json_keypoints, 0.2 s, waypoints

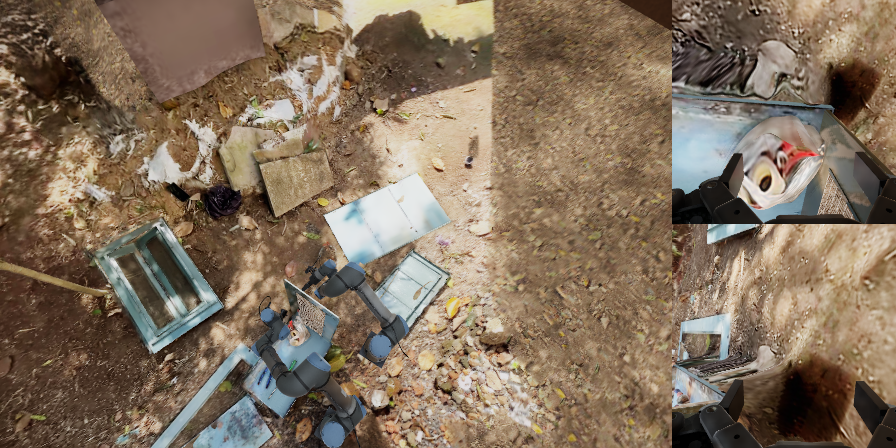R 634 -337 122, 34 76 -55, 4 -60 -80, 87. L 596 -80 262, -11 -10 -99, 9 -99 9, 87. Camera 129 15 2518, 22 -35 -91, -85 -53 0
{"right": {"points": [593.8, -428.5, 188.5, 631.9, -304.9, 165.3, 636.5, -368.8, 79.5]}, "left": {"points": [609.3, -68.2, 380.6, 601.0, -132.9, 266.5, 591.1, -26.9, 257.2]}}

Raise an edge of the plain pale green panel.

{"right": {"points": [575.9, -474.6, 191.7, 624.8, -361.1, 146.8, 627.0, -441.3, 75.2]}, "left": {"points": [609.5, -68.1, 380.6, 601.1, -133.1, 266.5, 591.1, -26.4, 257.2]}}
